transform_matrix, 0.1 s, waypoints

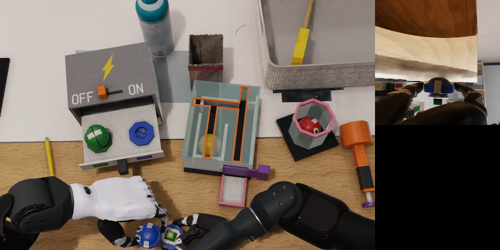R 327 85 13, 34 80 -50, -93 37 -3, 45, tips -17 88 169, -16 154 178, -33 104 137, -39 104 115, -53 104 115. L 320 124 69, -65 -26 -71, 38 -92 -1, 42, tips 42 103 149, 42 169 146, 50 117 106, 63 116 91, 86 113 82. Camera 192 -1 876, 38 6 -92, 2 -100 -6
right matrix: -0.157 -0.929 0.336 0.327 -0.471 0.369 0.801 0.085 -0.868 -0.032 -0.495 0.013; gripper: 0.045; thumb: -0.017 0.088 0.169; index: -0.016 0.154 0.178; middle: -0.033 0.104 0.137; ring: -0.039 0.104 0.115; little: -0.053 0.104 0.115
left matrix: 0.654 0.383 -0.653 0.320 0.276 -0.924 -0.265 0.124 -0.704 -0.007 -0.710 0.069; gripper: 0.042; thumb: 0.042 0.103 0.149; index: 0.042 0.169 0.146; middle: 0.050 0.117 0.106; ring: 0.063 0.116 0.091; little: 0.086 0.113 0.082

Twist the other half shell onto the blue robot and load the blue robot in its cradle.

right matrix: -0.161 -0.925 0.343 0.327 -0.467 0.378 0.799 0.085 -0.869 -0.031 -0.493 0.013; gripper: 0.028
left matrix: 0.662 0.382 -0.645 0.324 0.278 -0.924 -0.262 0.100 -0.696 -0.006 -0.718 0.070; gripper: 0.028; thumb: 0.042 0.102 0.149; middle: 0.050 0.117 0.107
